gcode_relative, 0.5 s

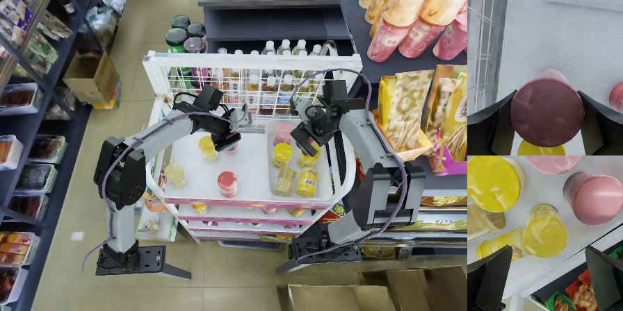R 325 -296 142, 30 24 -92, 71 -70 5, 87. L 371 -27 110, 8 -67 -74, -100 -7 -5, 64. Camera -101 -22 896, 46 -1 -89, -5 -100 -1

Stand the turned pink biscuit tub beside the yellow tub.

T1 G91 G1 X0.4 Y-1.2 Z-0.5 A-0.3 B0.3 C0.1 S86.9
T2 G91 G1 X0.4 Y0.1 Z-1.6 A0.0 B-0.1 C-0.2 S53.4
